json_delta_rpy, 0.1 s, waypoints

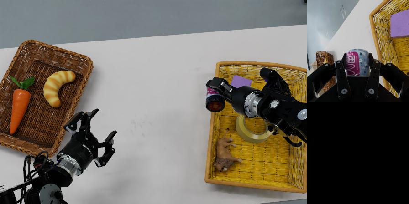R 510 -148 151, 58 43 -69, -34 -65 -68, 52. L 421 163 187, 76 -49 -43, 64 53 55, 74. Camera 99 56 1167, 35 -2 -94, -7 -100 0

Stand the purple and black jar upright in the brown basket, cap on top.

{"right": {"position": {"x": -6.1, "y": 71.7, "z": 6.6}, "rotation": {"roll": 9.7, "pitch": 6.1, "yaw": 0.5}, "grip": 0.13}, "left": {"position": {"x": -8.6, "y": -49.0, "z": 8.6}, "rotation": {"roll": 1.7, "pitch": -6.2, "yaw": -6.0}, "grip": 0.91}}
